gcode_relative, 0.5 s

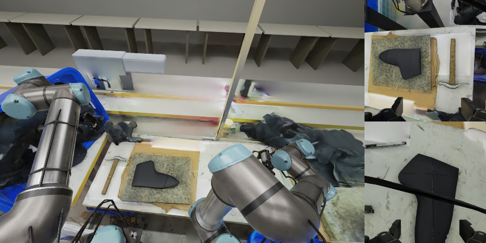R 412 -474 134, 15 29 -94, 99 1 16, 87. L 399 417 391, 0 -33 -95, 0 95 -33, 87. Camera -47 -42 986, 68 3 -73, 6 -100 2

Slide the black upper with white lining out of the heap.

T1 G91 G1 X7.6 Y-22.5 Z-15.6 A-2.1 B3.2 C-4.3 S87.2
T2 G91 G1 X0.0 Y0.0 Z0.0 A0.0 B0.0 C0.0 S87.4
